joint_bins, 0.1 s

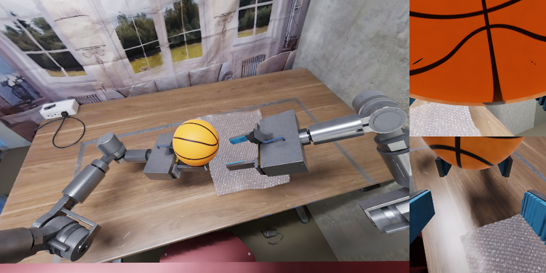R joints 146 -73 53 97 -103 78 -23, 320 -74 218, 15 80 -58, 98 -18 0, 74. L joints -110 -93 112 -67 -112 81 96, 331 7 194, -17 -94 29, -98 18 0, 74. Torso joints 182. Base. Head 0 52. Camera 60 1 620, 62 1 -78, 0 -100 -1

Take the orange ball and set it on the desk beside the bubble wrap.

128 128 128 128 128 128 128 255 128 128 128 128 128 128 128 255 128 128 124 126 128 128
